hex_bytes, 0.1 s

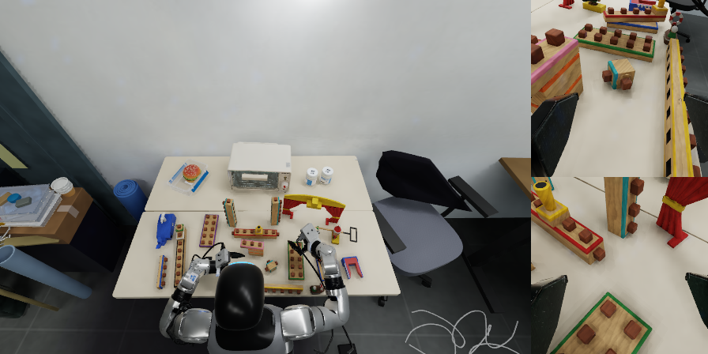R 137 936 448, -57 49 66, 77 1 64, 82. L -81 945 327, 95 27 13, 17 -11 -98, 76. Camera 1030, 0 78 63, 100 -1 0

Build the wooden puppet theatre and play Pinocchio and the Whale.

7FF8077FC80680180300086680F86E71477F92314F
